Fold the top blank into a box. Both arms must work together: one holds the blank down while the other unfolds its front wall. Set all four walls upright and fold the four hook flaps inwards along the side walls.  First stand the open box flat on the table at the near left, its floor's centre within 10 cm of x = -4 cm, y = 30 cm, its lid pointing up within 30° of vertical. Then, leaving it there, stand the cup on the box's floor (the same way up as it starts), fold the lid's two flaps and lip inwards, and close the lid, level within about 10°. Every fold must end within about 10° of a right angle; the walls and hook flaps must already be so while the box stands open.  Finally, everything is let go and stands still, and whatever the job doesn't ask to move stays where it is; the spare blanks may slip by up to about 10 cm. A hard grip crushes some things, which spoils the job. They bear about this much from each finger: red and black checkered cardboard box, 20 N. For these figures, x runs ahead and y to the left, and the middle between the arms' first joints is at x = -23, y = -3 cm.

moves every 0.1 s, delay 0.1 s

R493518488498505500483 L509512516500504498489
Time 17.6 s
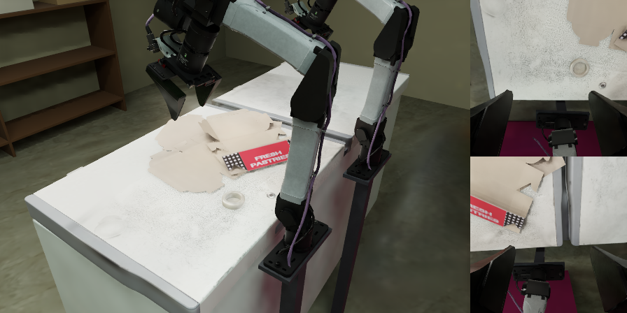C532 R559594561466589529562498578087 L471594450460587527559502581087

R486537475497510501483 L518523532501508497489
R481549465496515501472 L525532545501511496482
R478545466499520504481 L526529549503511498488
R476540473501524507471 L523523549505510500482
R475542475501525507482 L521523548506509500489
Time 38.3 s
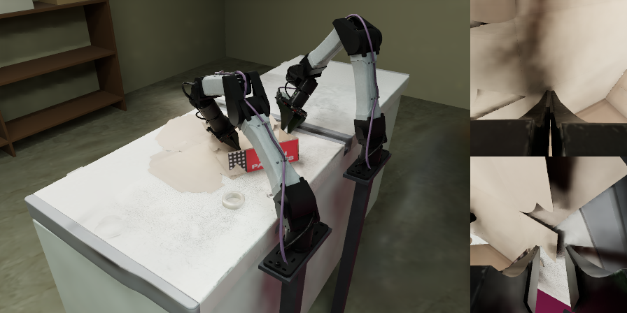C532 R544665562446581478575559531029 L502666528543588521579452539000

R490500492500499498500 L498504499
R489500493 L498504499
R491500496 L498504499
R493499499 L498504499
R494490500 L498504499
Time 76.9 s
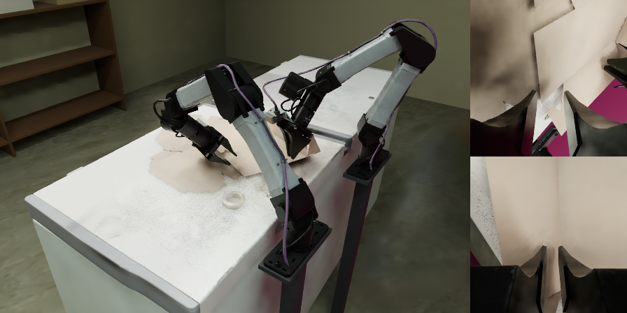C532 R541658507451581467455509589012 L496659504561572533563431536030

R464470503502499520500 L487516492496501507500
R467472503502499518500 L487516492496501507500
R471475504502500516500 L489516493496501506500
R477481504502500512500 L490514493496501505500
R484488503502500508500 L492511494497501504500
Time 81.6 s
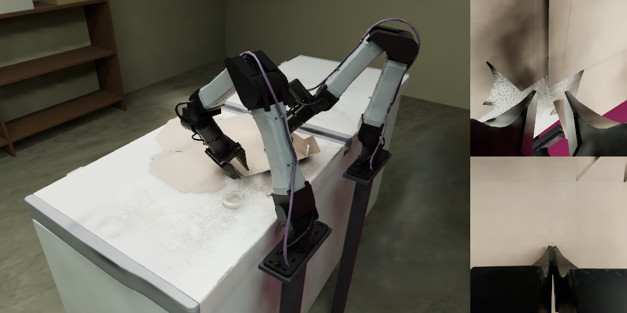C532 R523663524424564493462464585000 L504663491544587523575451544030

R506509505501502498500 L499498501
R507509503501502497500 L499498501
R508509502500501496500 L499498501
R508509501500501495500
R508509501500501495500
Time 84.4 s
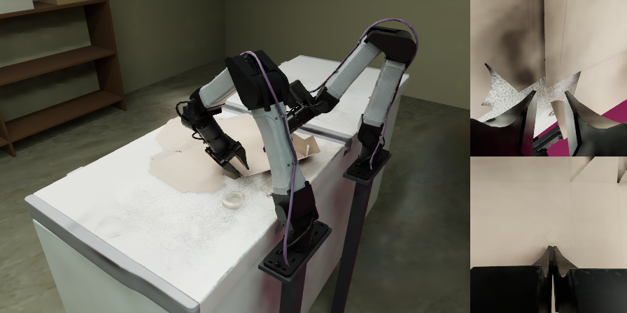C532 R523663525422562494463461584000 L504663492543587524575451544030

R507508500499501496500 L503508499
R507508500499502496500 L503507498
R507508500499502496500 L502506498
R507508500499502496500 L502504499
R507508500499501496500 L501503499
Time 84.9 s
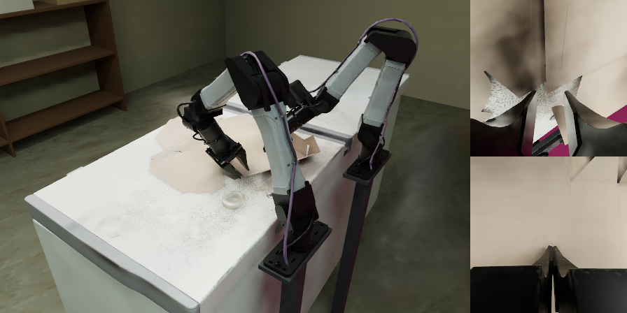C532 R523663525422562494463461584000 L505665492543587524575451544030

R507508500499501496500
R507507500499502496500
R506506500499501496500
R506506501499501496500
R506506501500501497500
R506506500500501497500
R506506500499501497500
R506506500499501497500
R506506500499501497500
R506505500499501497500
R506505500500501497500
R505505500500501497500
R505505500499501497500
R505505500499501497500 L503500501
R505505500499501497500 L506500503
R505505500499501497500 L508500505
R505505500499501497500 L510500506
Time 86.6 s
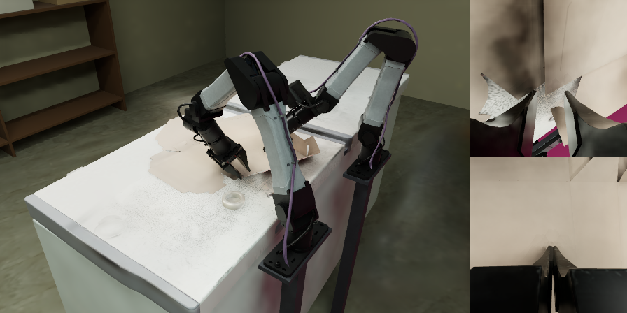C532 R523663526422563495463461584000 L506665493544587524575450544030

R505505500499501497500 L506499505
R505505500499501497500 L503498503
R505505500499501497500 L501494503
R505505500499501497500 L501490503502499501500
R505505500499501497500 L501486503503500500500
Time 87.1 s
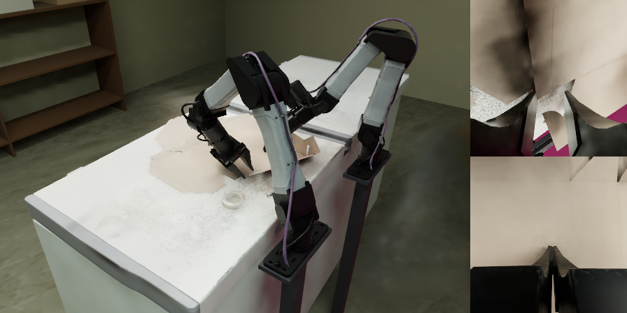C532 R523663526422563495463461584000 L508665494545587523574450544030

R505505500499501497500 L501482504503500500500
R505505500499501497500 L503477506503499499500
R505505500499501497500 L505473507504499498500
R505505500499501497500 L505473507504500498500
R505505500499501497500 L505475507504500499500
R505505500499501497500 L504477507504500499500
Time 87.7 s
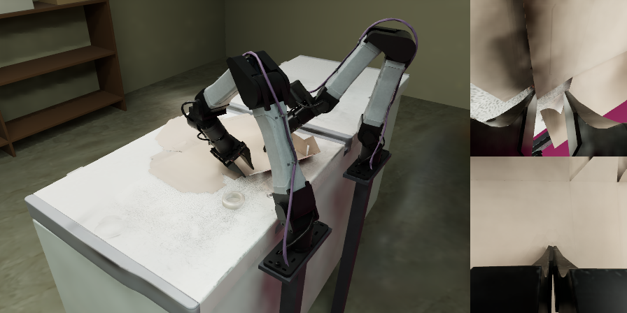C532 R523663526422562495463461584000 L508664494545586522574450545030

R505505500499501497500 L504478507505499499500
R505505500499501497500 L503479507505499500500
R505505500499501497500 L502479506505499500500
R505505499499501497500 L501480506504500500500
R505505499499501497500 L500484505504500501500
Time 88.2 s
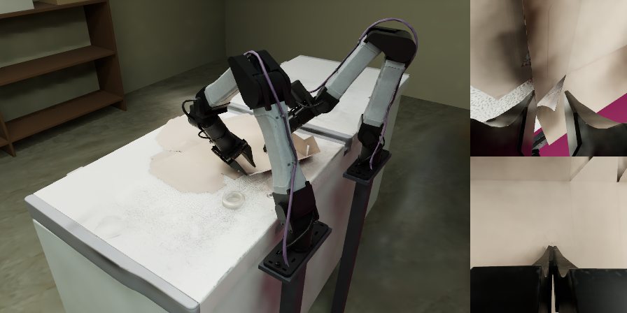C532 R523663526422562495463461584000 L509662494547585523573448544030

R505505500499501497500 L499492503
R505505500499501497500
R505505500499501497500 L500502498
R505505500499501497500 L500503498
R505505499499501497500 L500503498
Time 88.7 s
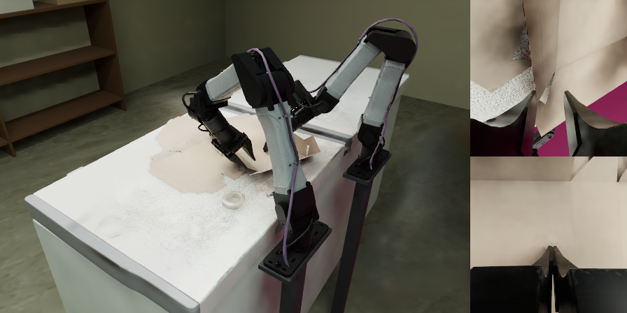C532 R523663526422562495463461584000 L509658496546585526573447543030

R505505499499501497500 L500503498
R505505500499501497500 L500503498
R505505500499501497500 L500503498
R505505499499501497500 L500503498
R505505499499501497500 L500503498
R505505500499501497500 L500503498
R505505500499501497500 L503498503500500498500
R505505500499501497500 L505493508502499495500
R505505499499501497500 L510489513502499495500
R505505499499501497500 L514486518502500496500
R505505500499501497500 L516486520502500497500
R505505500499501497500 L515487520502500498500
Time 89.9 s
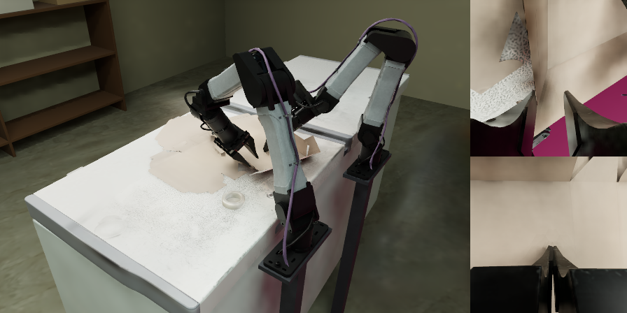C532 R523663526422562495463461584000 L512656498548584526572445542030

R505505500499501497500 L512490517502499498500
R505505500499501497500 L510491516502498498500
R505505499499501497500 L505492514502498499500
R505505499499501497500 L502493512503498499500
R505505500499501497500 L498493511504499500500
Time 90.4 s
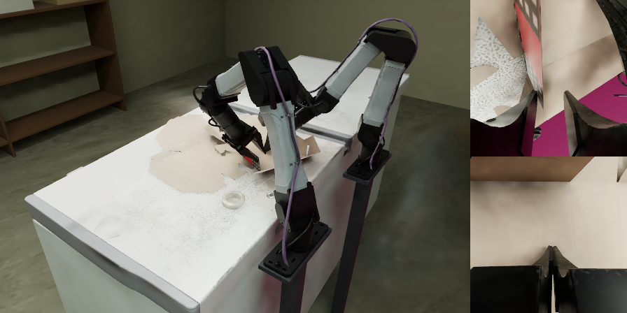C532 R523663526422562495463461584000 L518655501550583525571445543030

R505505499499501497500 L497494511504499500500
R505505499499501497500 L497494511504500500500
R505505500499501497500 L497494511504500500500
R505505499499501497500 L498495509504500500500
R505505499499501497500 L499498505
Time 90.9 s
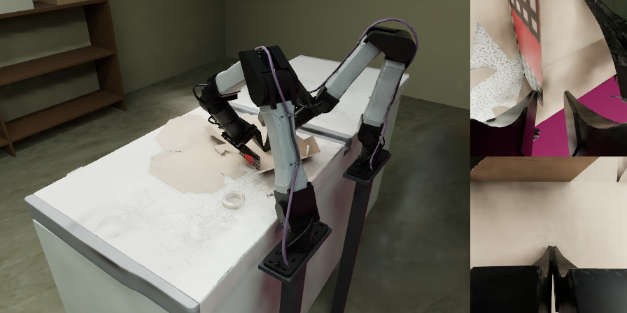C532 R523663526422562495463461584000 L517653502549583527571444543030

R505505500499501497500 L500501503
R505505499499501497500 L499501502
R505505499499501497500 L499501502
R505505500499501497500 L499501502
R505505499499501497500 L499501502
R505505499499501497500 L499501502
R505505500499501497500
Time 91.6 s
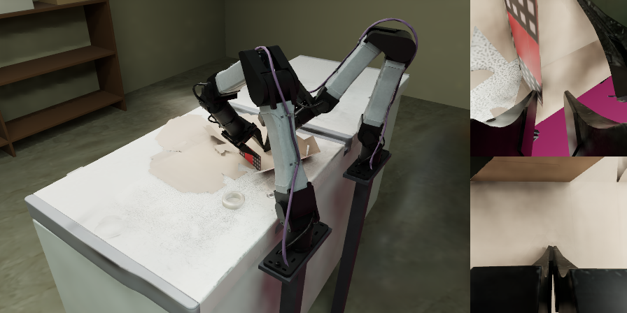C532 R523663526422562495463461584000 L517653503550582528571443542030

R505505499499501497500
R505505499499501497500
R505505499499501497500
R505505499499501497500
R505505500499501497500 L494490496
R505505499499501497500 L487478492
R505505499499501497500 L487473484498492498495
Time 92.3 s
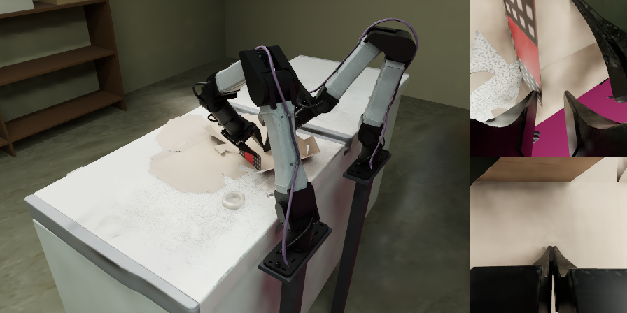C532 R523663526422562495463461584000 L517652504549582529571443541030

R505505499499501497500 L491474475496485496495
R505505500499501497500 L501480464493471492490
R505505499499501497500 L511482460493460490490
R505505499499501497500 L515486463493452489490
R505505499499501497500 L512488472495447490491
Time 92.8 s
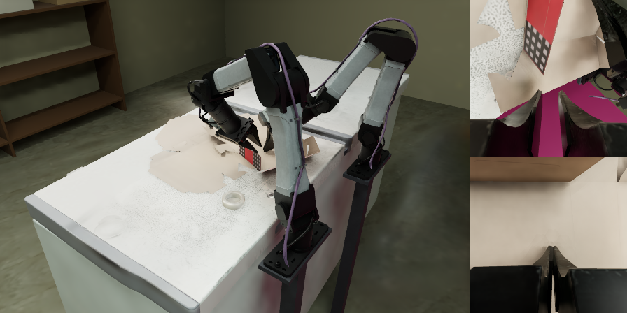C532 R523663526422562495463461584000 L516645494544581538553442562017

R505505499499501497500 L513493482496447491492
R505505499499501497500 L515499487496449491494
R505505500499501497500 L520507492496451493495
R505505499499501497500 L525513495495453493495
R505505499499501497500 L529516497495453494500
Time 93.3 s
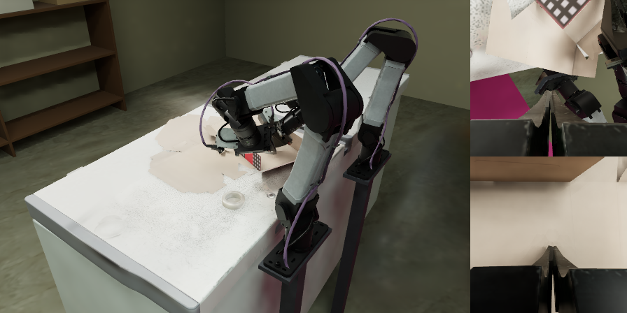C532 R523663526422562495463461584000 L527643484527580553502444583000

R505505499499501497500 L526516499495451494500
R505505499499501497500 L509512503497460497500
R505505499499501497500 L490507507499469500505
R505505499499501497500 L477516510500477502500
R505505499499501497500 L479527508501486504500
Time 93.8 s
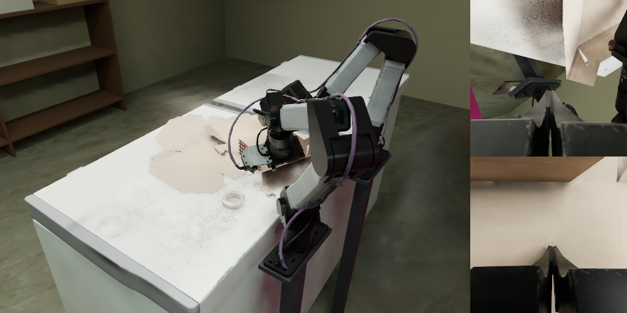C532 R523663526422562495463461584000 L541647482514582555467451581000

R505505499499501497500 L483535505501491504500
R505505499499501497500 L485535506502494505500
R505505499499501497500 L482521513504494505500
R505505499499501497500 L479509519505495506500
R505505499499501497500 L478496523506495506500
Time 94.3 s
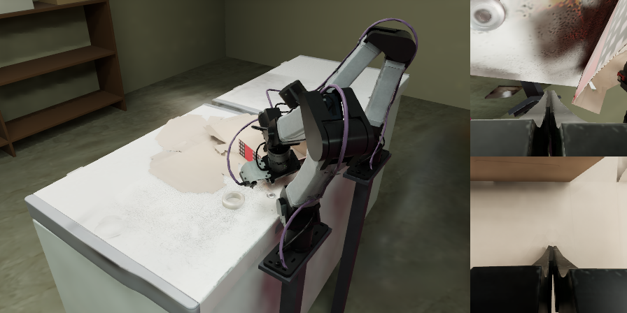C532 R523663526422562495463461584000 L539658483512584552461455581000

R505505499499501497500 L478490522506496506500
R505505499499501497500 L477481526506497506500
R505505499499501497500 L477478527506498506500
R505505499499501497500 L478480526505499506500
R505505499499501497500 L479484522503499505500
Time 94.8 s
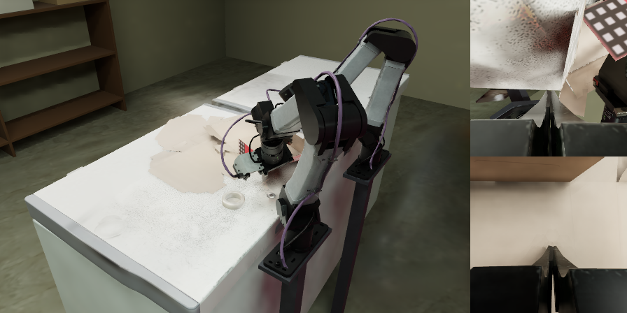C532 R523663526422562495463461584000 L534655491509583555459452578000

R505505499499501497500 L481490518502499504500
R505505499499501497500 L483493515501500504500
R505505499499501497500 L486496512500500504500
R505505499499501497500 L486496512501500504500
R505505499499501497500 L488497507501500503500
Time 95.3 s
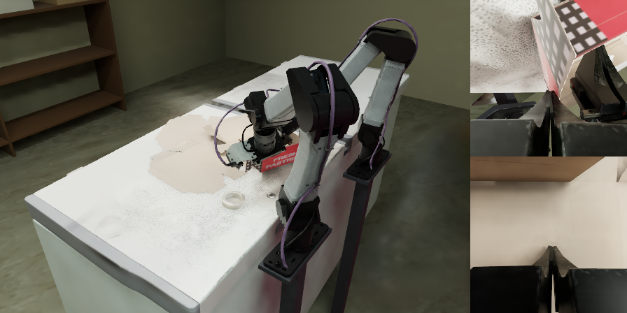C532 R523663526422562495463461584000 L529651499507582556459451577000

R505505499499501497500 L490498503501500503500
R505505499499501497500 L492498501501500503500
R505505499499501497500 L493498501501500503500
R505505499499501497500 L493498501501500503500
R505505499499501497500 L493498501501500503500
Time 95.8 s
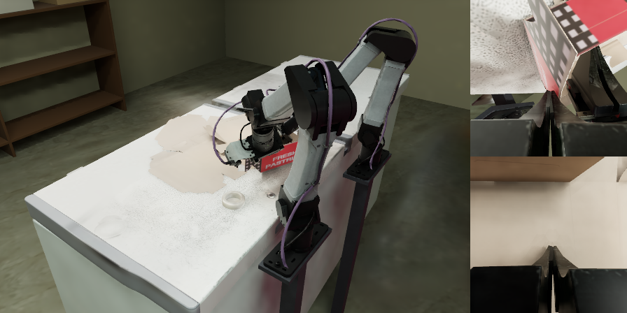C532 R523663526422562495463461584000 L528651500508582556459451577000

R506506499499501497500 L494499501500500503500
R505505499499501497500 L495499501
R505505499499501497500 L497500500
R505505499499501497500 L497501499
R505505499499501497500 L498502499
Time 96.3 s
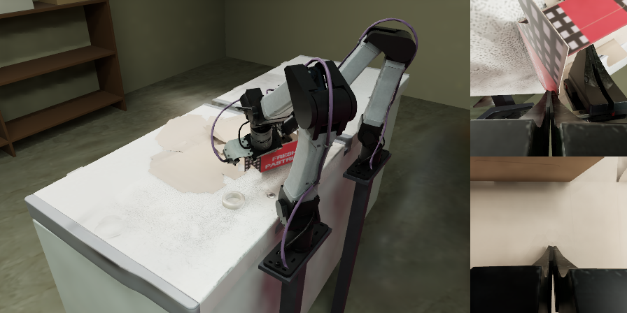C532 R523663526422562495463461584000 L527650500507582557461449577000

R505505499499501497500 L498502499
R505505499499501497500 L499502499
R505505499499501497500
R505505499499501497500
R505505499499501497500
R505505499499501497500
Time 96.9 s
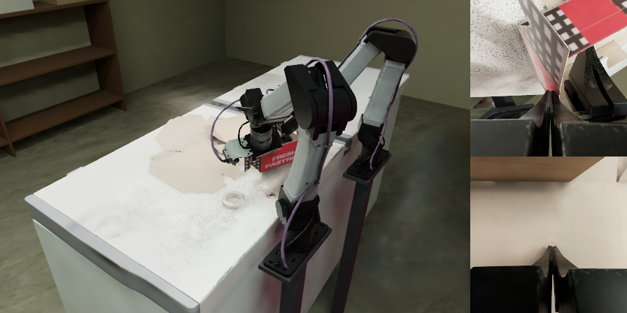C532 R523663526422562495463461584000 L527650500506582557461449577000

R506506499499501497500
R505505499499501497500 L496502492
R505505499499501497500 L492504484
R505505499499501497500 L479507477
R505506499499501497500 L472510472
R506506499499501497500 L470510471501503499500
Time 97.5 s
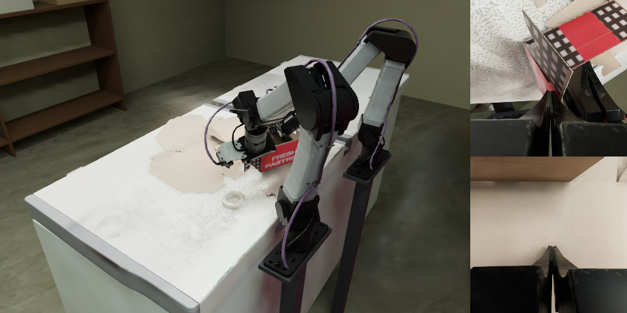C532 R523663526422562495463461584000 L519652497502583556458450576000

R506506499499501497500 L473511472502506498500
R505505499499501497500 L483511482501508497500
R505505499499501497500 L490511491500509496500
R506506499499501497500 L498505507500512495500
R505506499499501497500 L498496521502515495500
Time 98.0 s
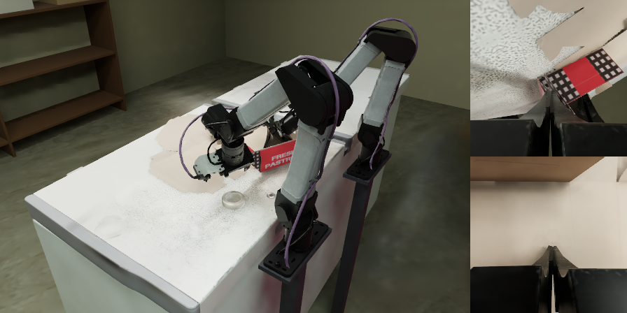C532 R523663526422562495463461584000 L506656489502584554457452576000

R505505499499501497500 L500493529502516495500
R505505499499501497500 L506494530500516495500
R506506499499501497500 L514496526499515494500
R505505499499501497500 L522497523498516493500
R505505499499501497500 L524498516498513493500
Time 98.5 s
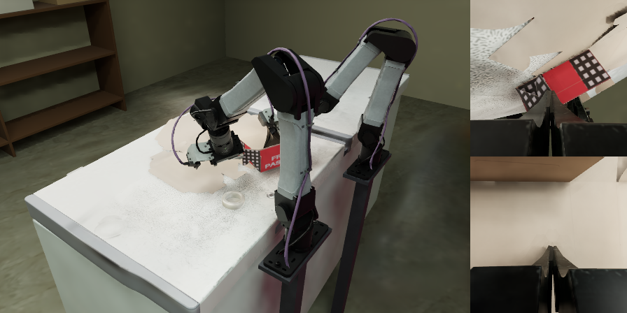C532 R523663526422562495463461584000 L502656501511585552469454583000

R505505499499501497500 L524499512498512493500
R505505499499501497500 L521499505499508493500
R506506499499501497500 L517499502499506494500
R506505499499501497500 L514499499500504495500
R505505499499501497500 L512498500500503495500
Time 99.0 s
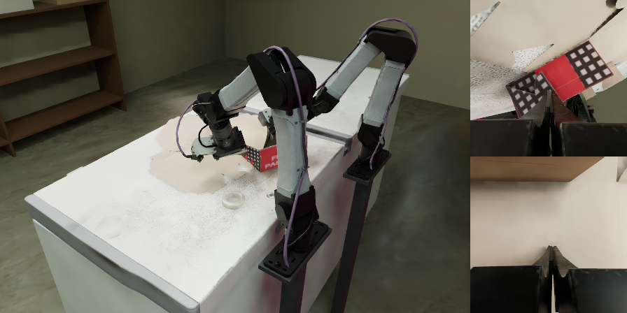C532 R523663526422562495463461584000 L506656505518586548475456586000

R506506499499501497500 L511498500501503495500
R505505499499501497500 L511498500501503495500
R506506499499501497500 L509498501501503496500
R505505499499501497500 L507499500500502497500
R505505499499501497500 L504499500
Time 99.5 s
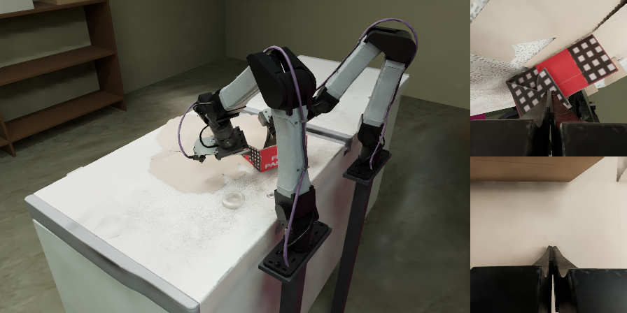C532 R523663526422562495463461584000 L508655505521585548476457587000

R505505499499501497500
R505506499499501497500
R506506499499501497500
R506506499499501497500
R505505499499501497500 L492496501499500500500
R505505499499501497500 L486493500498501499500
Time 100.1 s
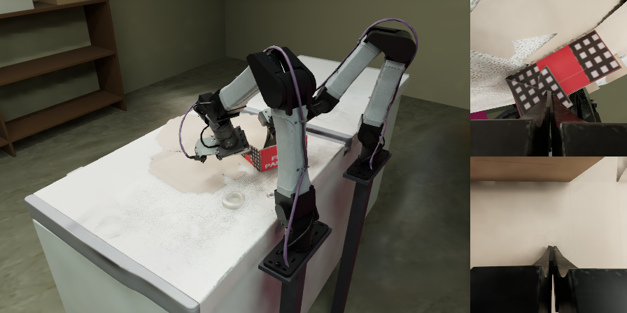C532 R523663526422562495463461584000 L509655505523585548476457587000

R505505499499501497500 L485492504491503494500
R506505499499501497500 L489494505483504488500
R505505499499501497500 L494497504476505484500
R505505499499501497500 L501499498472506480500
R505506499499501497500 L507498492469507478500
